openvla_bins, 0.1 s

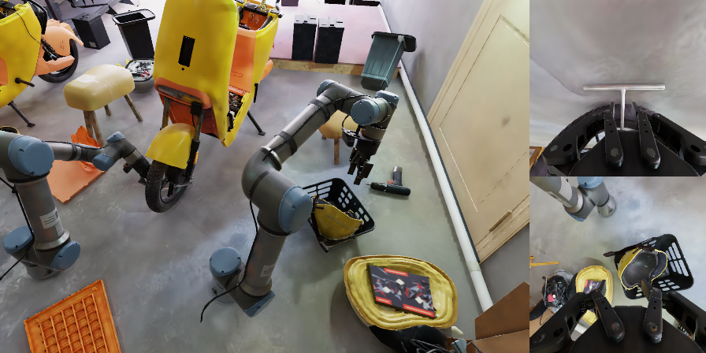R 331 6 1107, -22 85 48, -5 -50 87, 70. L -544 40 1525, 49 71 50, 33 -68 65, 36. Camera 1210, 0 -67 -74

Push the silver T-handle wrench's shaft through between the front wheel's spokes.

128 128 128 128 128 128 204 121 116 118 128 128 128 108
